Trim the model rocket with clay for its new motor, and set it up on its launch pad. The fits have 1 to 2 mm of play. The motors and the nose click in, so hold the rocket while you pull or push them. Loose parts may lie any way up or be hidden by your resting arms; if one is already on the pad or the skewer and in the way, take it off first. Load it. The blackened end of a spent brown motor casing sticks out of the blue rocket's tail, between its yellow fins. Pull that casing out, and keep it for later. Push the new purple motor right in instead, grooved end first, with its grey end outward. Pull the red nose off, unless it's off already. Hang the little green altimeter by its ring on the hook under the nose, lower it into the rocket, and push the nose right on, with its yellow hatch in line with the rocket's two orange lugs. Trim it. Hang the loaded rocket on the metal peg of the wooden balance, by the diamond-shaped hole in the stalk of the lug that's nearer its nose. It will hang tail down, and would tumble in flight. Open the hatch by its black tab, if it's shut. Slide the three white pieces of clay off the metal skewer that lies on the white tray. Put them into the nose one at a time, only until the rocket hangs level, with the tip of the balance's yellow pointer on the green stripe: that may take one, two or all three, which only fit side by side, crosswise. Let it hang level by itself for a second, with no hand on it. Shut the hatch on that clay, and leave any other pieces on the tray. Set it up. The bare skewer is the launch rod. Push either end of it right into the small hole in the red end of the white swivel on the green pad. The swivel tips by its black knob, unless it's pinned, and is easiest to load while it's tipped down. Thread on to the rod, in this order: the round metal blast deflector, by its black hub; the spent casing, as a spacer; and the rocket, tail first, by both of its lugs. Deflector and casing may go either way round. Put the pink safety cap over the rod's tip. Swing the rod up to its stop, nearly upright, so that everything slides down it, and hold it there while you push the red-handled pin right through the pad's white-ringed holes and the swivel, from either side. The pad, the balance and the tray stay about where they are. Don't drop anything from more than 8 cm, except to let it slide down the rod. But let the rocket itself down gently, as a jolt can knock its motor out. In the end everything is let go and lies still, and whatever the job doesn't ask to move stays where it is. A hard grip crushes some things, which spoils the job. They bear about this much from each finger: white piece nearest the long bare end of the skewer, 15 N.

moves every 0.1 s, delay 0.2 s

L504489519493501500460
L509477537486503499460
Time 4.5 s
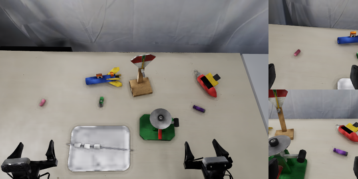C561 R572685296490525596599502510098 L426688295492526596600497509098

L514464550485504499460
L518458555486504499478
L525469546487505500491
L530480536487506501500
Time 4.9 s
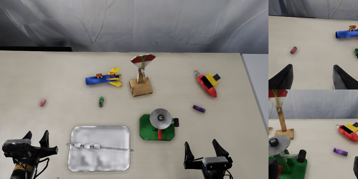C561 R572685296490525596599502510098 L428681308497545589600497504043

L523491522489504501500
L528498514491505501500
L536502509492507501500
L537503507493507501500
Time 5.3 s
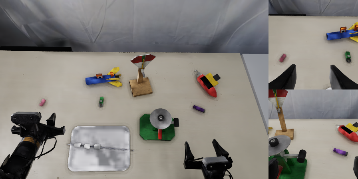C561 R572685296490525596599502510098 L437675317503555583600499498042

L539503505494507501500
L541504503494508501500
L543505502494508502500
L530504501496506501500
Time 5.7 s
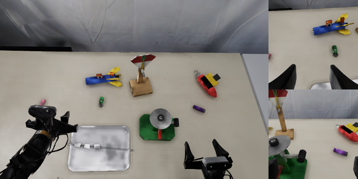C561 R572685296490525596599502510098 L450677319510561578599500488042

L530504501496506501500
L535505501495507502500
L543505501495508502500
L531504501496506501500
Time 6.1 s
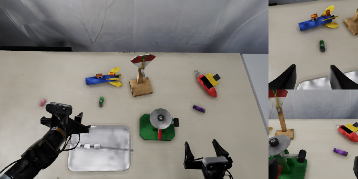C561 R572685296490525596599502510098 L461679319515566573598501479042

L531504501496506501500
L535505501495507502500
L544506500494509502500
L532505499496506501500
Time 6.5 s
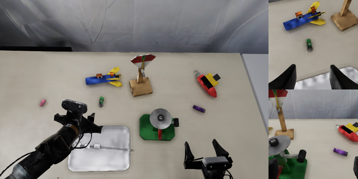C561 R572685296490525596599502510098 L472680320520570569596501471042

L532506499496506501500
L536507499495507502500
L544507500494509502500
L532505499495507501500
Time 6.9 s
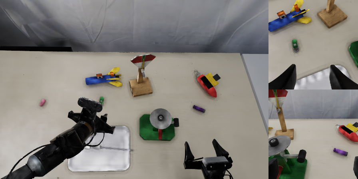C561 R572685296490525596599502510098 L483682321524573564593502464042

L532506498495507501500
L537507498495508502500
L545507498494510502500
L532506498496507502500
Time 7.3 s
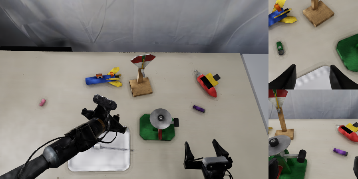C561 R572685296490525596599502510098 L494684321528577558590501456042

L532506497495507502500
L536506497495508502500
L544507497494510502500
L533506497495507501500
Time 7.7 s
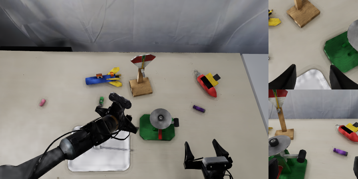C561 R572685296490525596599502510098 L506686322531580551586500448042

L533506497495507501500
L537507497495508502500
L541507496494509502500
L532506495495508501500
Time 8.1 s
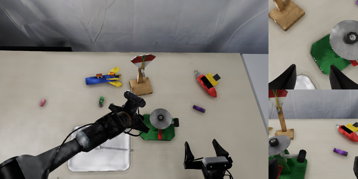C561 R572685296490525596599502510098 L517688322534583545581499441042

L527506495496507501500
L524505496496506501500
L524504496496505501500
L521503496497504501500
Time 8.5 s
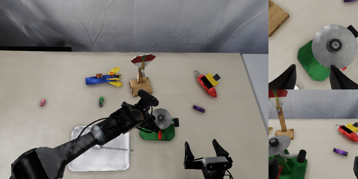C561 R572685296490525596599502510098 L527690323536585538576497435042

L518503496497504501500
L515503496498504501500
L513503496498503500500
L512502495498503500500
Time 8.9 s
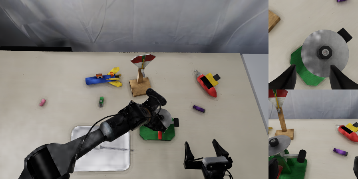C561 R572685296490525596599502510098 L532691323536586535574496432042

L512502495498503500500
L512502496498503500500
L510502496498502500500
L507501496
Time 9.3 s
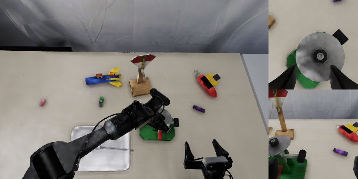C561 R572685296490525596599502510098 L535691323537587533572496431042

L505501495
L504500496
L504500496
L504500496
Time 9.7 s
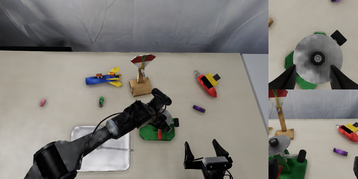C561 R572685296490525596599502510098 L536691323537587532572495431042

L503500496
L502500498
hold
hold
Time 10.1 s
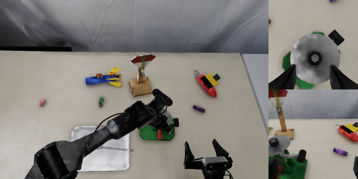C561 R572685296490525596599502510098 L537691322537587531571495430042

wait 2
L504508502
L507513504500501500500
L509516505
L510513505
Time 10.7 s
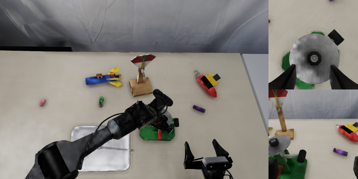C561 R572685296490525596599502510098 L537694322536588531571495430042

L510509506
L509506505501501497500
L508505505501501497500
L507504505
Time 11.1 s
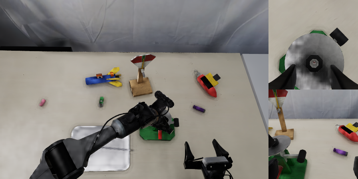C561 R572685296490525596599502510098 L539699323536588530571495429042

L506505505
L506504505
L505502505
L504499504
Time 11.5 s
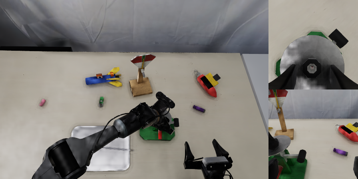C561 R572685296490525596599502510098 L540701323537588529570494429042

L503497504
L503498503
L503498503501500498460
L503498503501500498460
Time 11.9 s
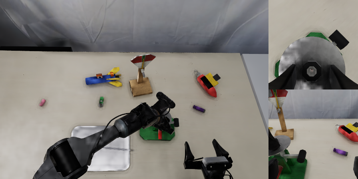C561 R572685296490525596599502510098 L541701324537588529570494429042

L502498503501500499475
L501498502501500499478
L501498501501500499478
L500499501501500500478
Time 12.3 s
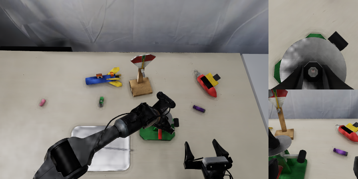C561 R572685296490525596599502510098 L541701324538588529570494429024

L500499500
hold
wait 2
R497488513492500499460 L494488501500498500490
R494476526483500498460 L490476501499497500490
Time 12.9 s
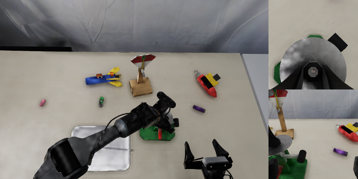C561 R572685296490525596599502510098 L542701324539587530570494428024

R491473537483500498460 L476475503499492501490
R489478541486500498466 L464478506499488500490
R488488539487500499480 L457485509499485501490
R487499532487500500493 L453494509498483502490
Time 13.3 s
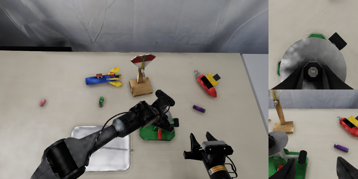C561 R570680305490545589599503510039 L537695324537587532573494432024

R485506526487500501500 L453497509498483502490
R484512521486499502500 L451498508498483501490
R489509513490499501500 L466498506499488501490
R487513507490499502500 L467500506499488500490
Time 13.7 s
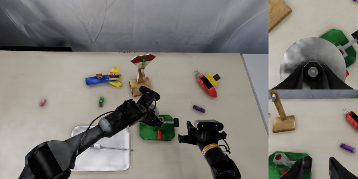C561 R565681314490558581599505509033 L522694327529589536585494447024

R482519503487500503500 L464502507500487500490
R478523502485500504500 L456504508499485500490
R485516501489500502500 L468501507500489500490
R486517500489501501500 L469503507500489500490
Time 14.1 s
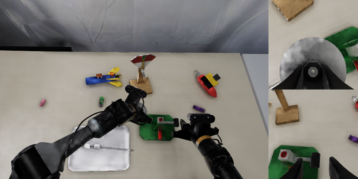C561 R560687316487569572599510509033 L511695328522590538591495459024

R483520498487501501500 L466506507500487500490
R479524497485502501500 L459510507500485500490
R485518498489502500500 L468508506500488500490
R486520497489503498500 L468508506500489500490
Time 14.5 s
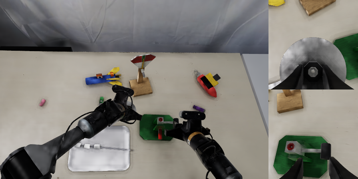C561 R554694315486578561599512507033 L500697330516590540596495472024

R484522495488503497500 L466508507500488500490
R481527494486503496500 L459511508500485500490
R487520495489503496500 L468508506500489500490
R487521494490504494500 L468509506500489500490
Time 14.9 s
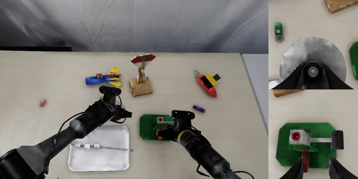C561 R549702313489586550599511502033 L489700332510590541599496485024

R485524492490505492500 L465509506500488500490
R483529490488506491500 L459512507500485500490
R489521493492504493500 L468509505500489500490
R495511497496502495500 L468509505500489500490
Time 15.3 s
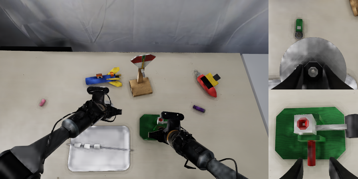C561 R543710310497592539600504496033 L478704334504591542600497499024

R499503500499501497500 L465510506500488500490
L459512507500485501490
L469509504500489501490
L468510504500489501490
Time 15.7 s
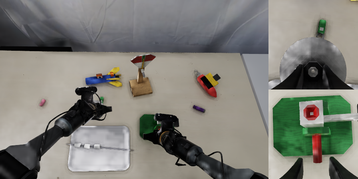C561 R541713310500593537600502494033 L467707335497591541599497512024

L465512505499488501490
L458514506499485501490
L468512503499489501490
L468515503498489501490
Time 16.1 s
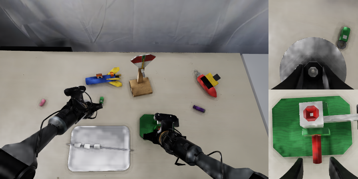C561 R542713310501593536600501494033 L456710337491591541597498526024

L464517503498488501490
L459519504498486501490
L467515502498489501490
L468515502498489501490
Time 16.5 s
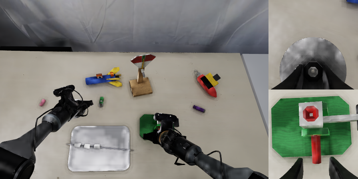C561 R542713310502593536600500494033 L445713339486591539592498538024

L467516502498488501490
L466517502498488501490
L470516501498490501490
L479517499498493501490
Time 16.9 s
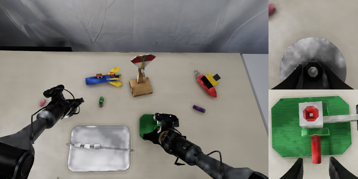C561 R542713310502593536600500494033 L435717341480591536587499550024

L487518498498495501490
L491518497498497501490
L492517497498497500490
L493515496
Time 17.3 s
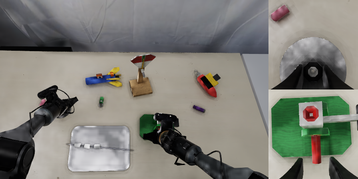C561 R542713310502593536600500494033 L430721341477591534584500555024

L494514496
L496513496
L496514496
L496513495
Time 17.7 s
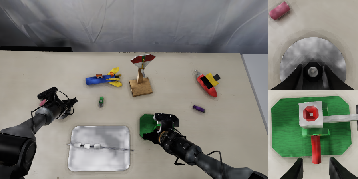C561 R542713310502593536600500494033 L429725342478591534583500556024

L496510495
L497507495
L497505495
L497505495
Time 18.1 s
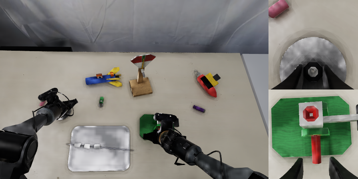C561 R542713310502593536600500494033 L429726342478591534583500556024

L497505495499499501515
L497505495499499501515
L497504495499499501512
L499503497
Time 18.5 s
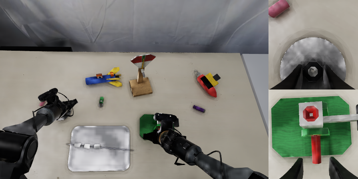C561 R542713310502593536600500494033 L429727341477591534583500556037

L499502498
L500501499
hold
hold
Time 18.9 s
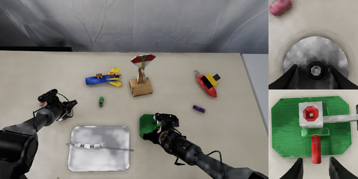C561 R542713310502593536600500494033 L428727341476591533582501557037

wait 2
R501509503499499500500 L503486497499501500500
R502518506 L508472495499502500500
R502522507500498500500 L509464495499503500500
R501522507 L523471503498508499495
R501522507 L535481510496513498495
R501518505 L534489511496513498500
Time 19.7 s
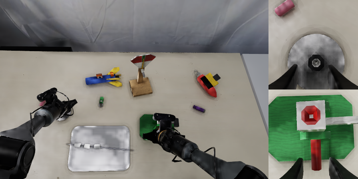C561 R542718312503593536600499496033 L430720340477592532584502554036

R502511502 L536495512494514498500
R502506500 L538500512493516498500
R502504499 L537500511493515498500
R502503498 L539500512493516498500
